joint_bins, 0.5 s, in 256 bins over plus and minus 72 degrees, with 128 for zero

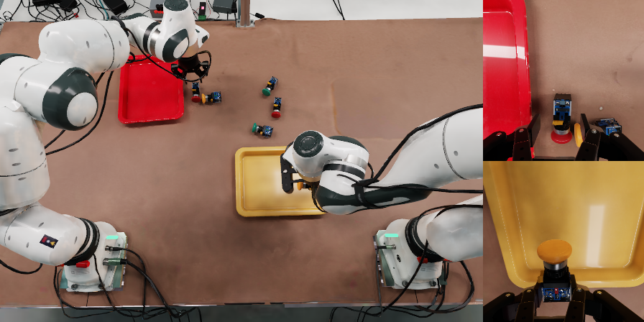R joints 21 -2 42 -152 -9 137 -20, 175 -222 84, 0 -26 -97, 100 2 0, 38. L joints -23 38 -5 -93 6 131 -36, 612 218 74, 0 0 -100, 9 -100 0, 56. Camera -93 27 1032, 35 0 -94, -1 -100 -1

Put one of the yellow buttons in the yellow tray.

129 142 123 130 109 135 142 1 128 128 128 128 128 128 128 164
